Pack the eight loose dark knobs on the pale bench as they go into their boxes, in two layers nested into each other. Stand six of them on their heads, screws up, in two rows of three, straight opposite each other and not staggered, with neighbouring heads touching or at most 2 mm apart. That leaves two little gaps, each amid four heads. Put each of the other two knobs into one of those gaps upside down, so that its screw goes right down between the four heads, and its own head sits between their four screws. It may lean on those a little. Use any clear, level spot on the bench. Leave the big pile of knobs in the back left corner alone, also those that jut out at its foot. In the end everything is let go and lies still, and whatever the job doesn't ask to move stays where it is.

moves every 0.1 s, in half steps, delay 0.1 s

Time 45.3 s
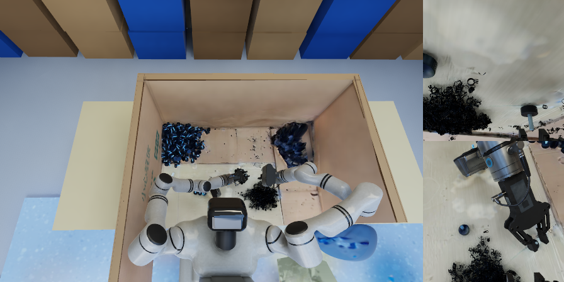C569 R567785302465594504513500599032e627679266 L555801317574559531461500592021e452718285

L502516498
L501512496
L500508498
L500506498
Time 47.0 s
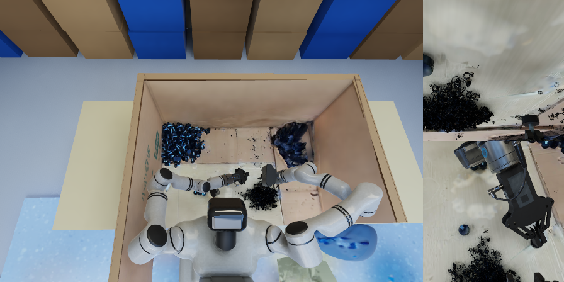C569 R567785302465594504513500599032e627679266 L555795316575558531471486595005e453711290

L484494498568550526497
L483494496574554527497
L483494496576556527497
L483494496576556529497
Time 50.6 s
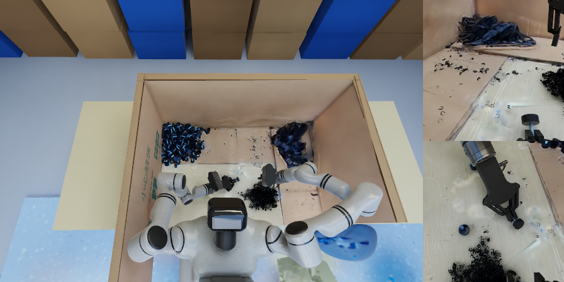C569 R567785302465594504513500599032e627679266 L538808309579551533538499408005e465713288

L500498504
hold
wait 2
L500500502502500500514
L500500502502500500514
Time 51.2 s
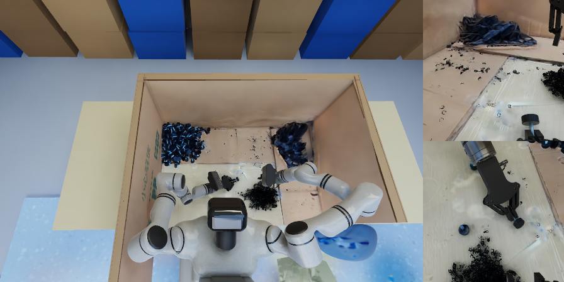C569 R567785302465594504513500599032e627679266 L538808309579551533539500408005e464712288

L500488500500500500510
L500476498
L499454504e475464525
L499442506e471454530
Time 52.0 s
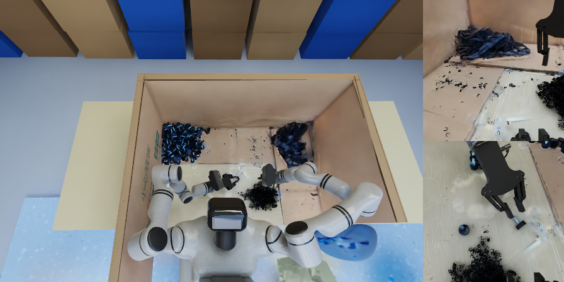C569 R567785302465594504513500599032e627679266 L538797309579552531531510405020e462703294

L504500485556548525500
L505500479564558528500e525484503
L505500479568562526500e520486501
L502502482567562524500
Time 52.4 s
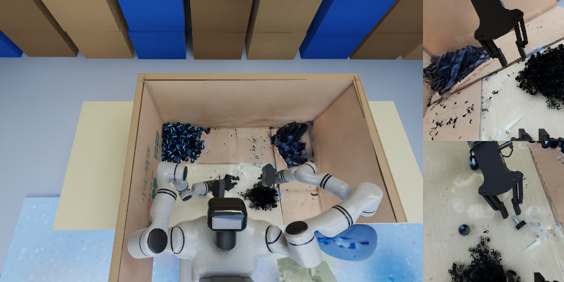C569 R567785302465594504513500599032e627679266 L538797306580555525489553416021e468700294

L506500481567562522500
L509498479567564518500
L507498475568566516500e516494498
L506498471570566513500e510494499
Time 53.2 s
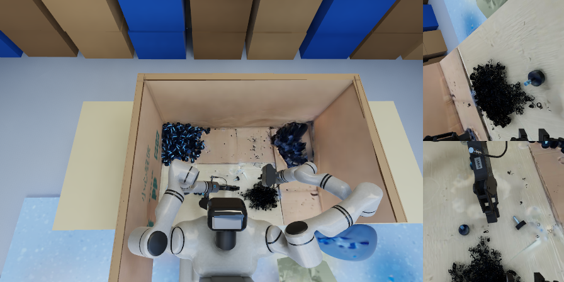C569 R567785302465594504513500599032e627679266 L540797296581558507444573539021e479697292

L504500451567566504500e496498502
L499502458567564502500
L501502458564562498500
L504500453562562496500e506504497
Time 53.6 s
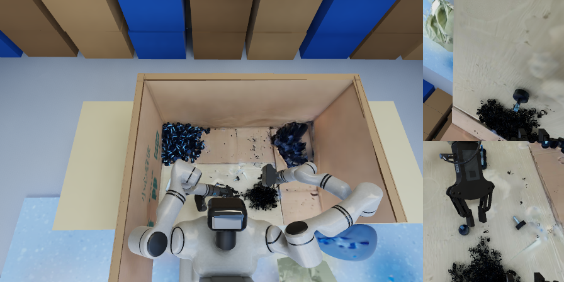C569 R567785302465594504513500599032e627679266 L540797287581559497476536590021e481696292

L503504461550550496500e490502503
L497508476538536495500
L498514486524522497500
L501516488510510499500
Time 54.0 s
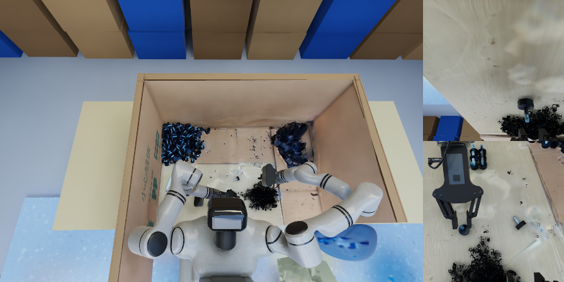C569 R567785302465594504513500599032e627679266 L541798280580559491509503600021e481697291

L501512492e477508507
L500506496e477502509
L495502507
L497502504
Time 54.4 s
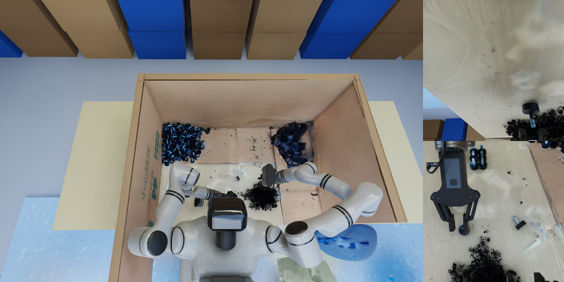C569 R567785302465594504513500599032e627679266 L541800279580559490512500599021e479699292

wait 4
L500502500
L500504500
L500512500
L502520498e470516504
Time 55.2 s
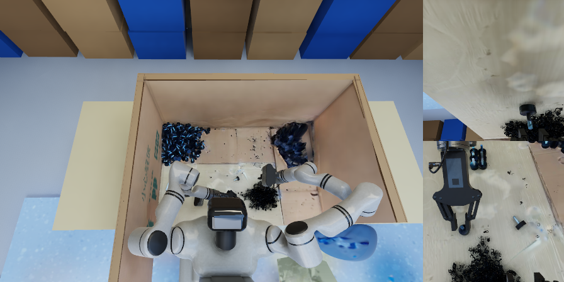C569 R567785302465594504513500599032e627679266 L541800280580559491512499599021e478699292

L501518496e467516506
L496512502
L498506502
L502504498
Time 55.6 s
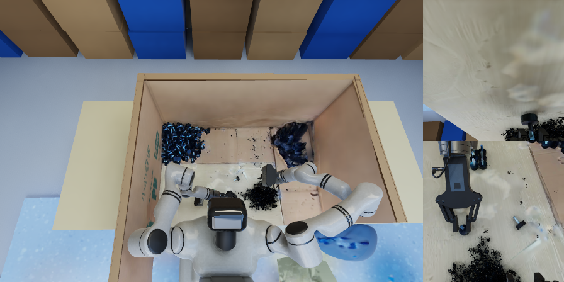C569 R567785302465594504513500599032e627679266 L541804279580559490512500599021e474702292

L501502496500500500480e478504505
L501502496500500500480e475502507
L496502502498500500490
hold
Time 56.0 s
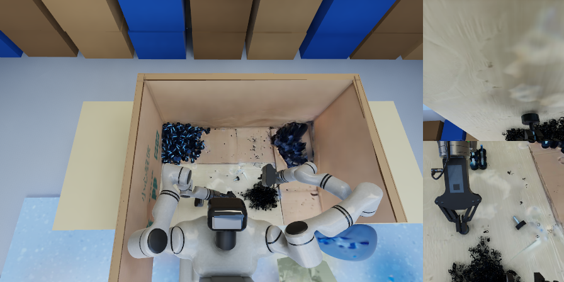C569 R567785302465594504513500599032e627679266 L541804279581558490512500599005e471703293

hold
hold
hold
L498490500
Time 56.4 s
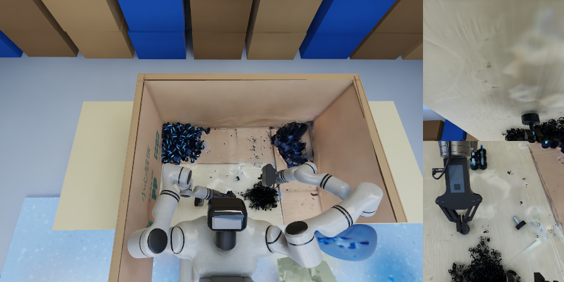C569 R567785302465594504513500599032e627679266 L541804279581558490512500599005e471702293

L498478500
L500458504496496500497
L503444508492492499497
L498458512476480501497e474466517
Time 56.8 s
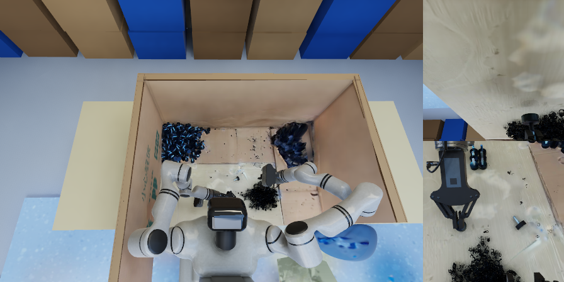C569 R567785302465594504513500599032e627679266 L540799278580559489511503599005e471698295

L494476515462470503497e467484512
L486490516444460505497
L488494516430450505497
L486494518428446503497
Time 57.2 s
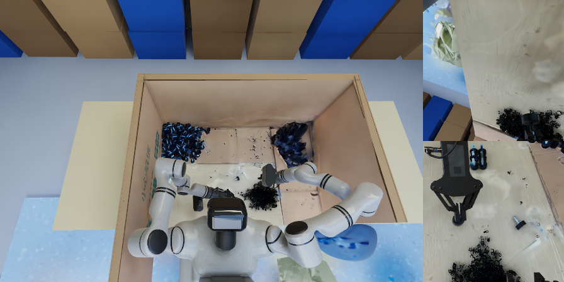C569 R567785302465594504513500599032e627679266 L538795281580559489484538591005e466694297

L484494516424446503497
L486494518422446506497
L486494518424446505497
L486494516424448503497
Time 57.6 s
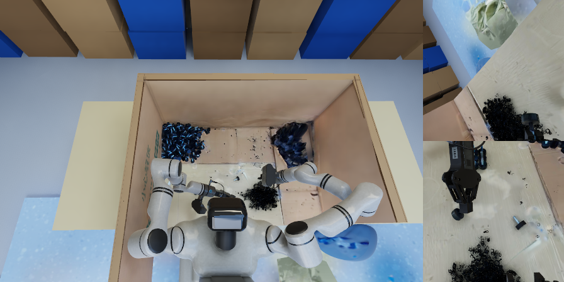C569 R567785302465594504513500599032e627679266 L535795284581557490451577541005e462695297

L486496516422448504497
L486494516422448506497
L486494516422448506497
L486494518422448506497
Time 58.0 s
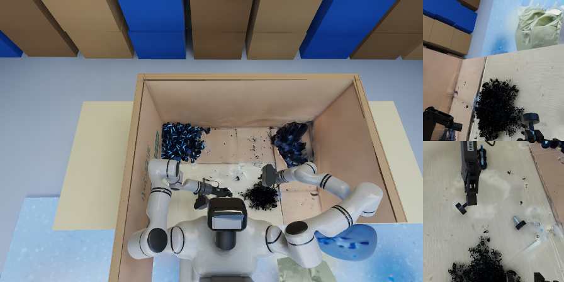C569 R567785302465594504513500599032e627679266 L531795287583555489444577468005e460696297

L486494514422450504497
L486494514422450504497
L486494514422452506497
L488494514436460504497
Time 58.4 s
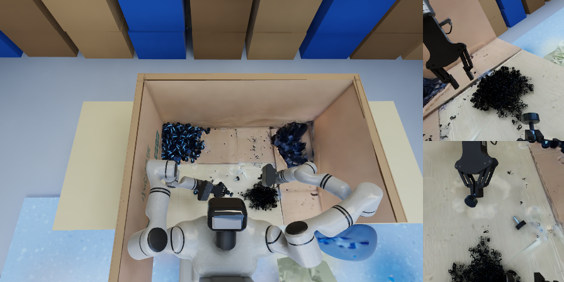C569 R567785302465594504513500599032e627679266 L527795290584553489466536413005e458697297

L491494511448468502497
L495496505464478500497
L498494502480488499497
L500496498490496499497
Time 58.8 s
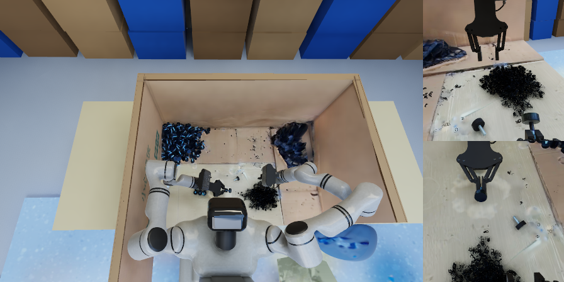C569 R567785302465594504513500599032e627679266 L525795292585552490486503401005e457698296

L502494500
L504494498
L504494498
L504496498
L504496500
L504496500
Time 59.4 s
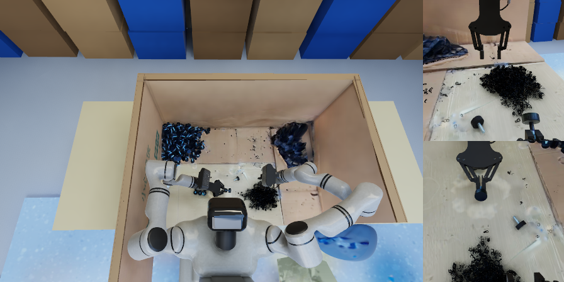C569 R567785302465594504513500599032e627679266 L525795292585552489487500401005e457698296

hold
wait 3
L500516500
L502532502
L500556496
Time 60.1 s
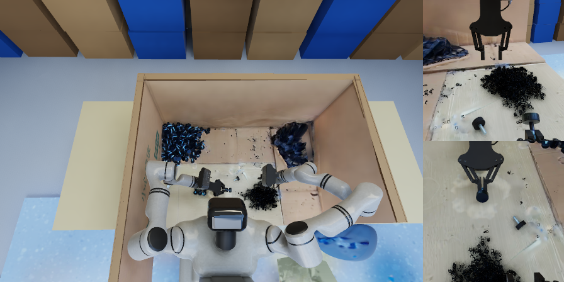C569 R567785302465594504513500599032e627679266 L525796293585552489487501401005e457701295

L499572494
L501554490
L504526487
L501510494
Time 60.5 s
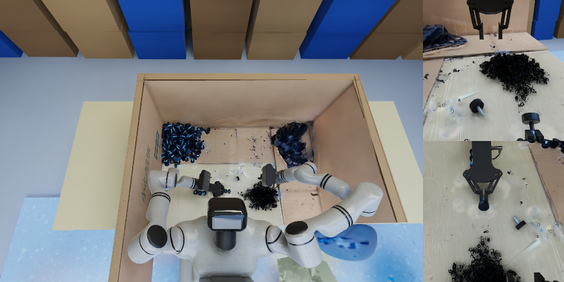C569 R567785302465594504513500599032e627679266 L525807293585552489487500401005e457712289

L498506498
L498504500
hold
hold
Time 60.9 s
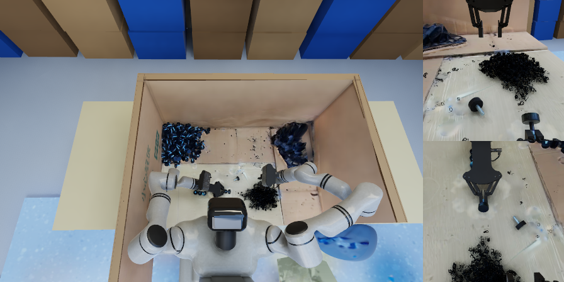C569 R567785302465594504513500599032e627679266 L526808293585552489487500401005e457713288

hold
hold
R490504497500500500506 L498502500500498500514
R479510493500500504506 L500502500500498500514
R449520480501498512500 L500490500501500506511
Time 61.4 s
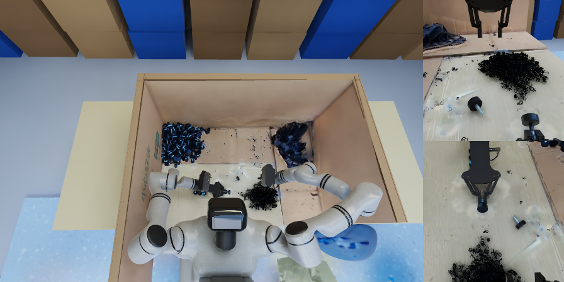C569 R566786302465594505513500599035e627680266 L525808292585552489487500401011e457712289

R430532468502500516500 L498478502501500512500
R408540459502500520500 L497458508503500524500
R396544457503498524500 L496446513506498535500
R408542461502498520500 L488452520512502547515e561346533
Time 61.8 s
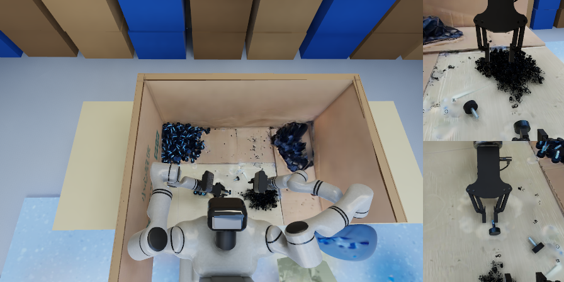C569 R551793296455589507513499599037e626689265 L525803290578562489487499401017e462698295

R428540471500500516500e483578476 L477468523517508556515e579354504
R458534485501500510500e487556477 L455472528523520558510
R478526487 L439470532527530557500
R491514495 L418462538529546557500
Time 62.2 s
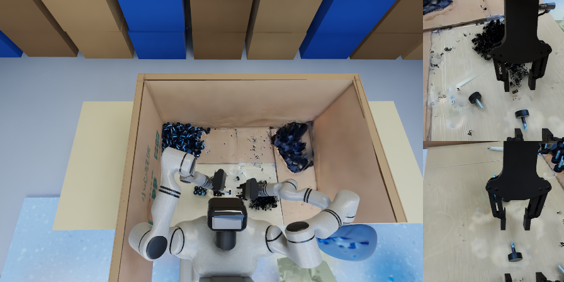C569 R539800291447584507513500599037e623701262 L518796294547588493478504402031e479671295

R496504499 L402454540527558557500
L396452541522566548500
L399450533515568538500
L398452535509564525500
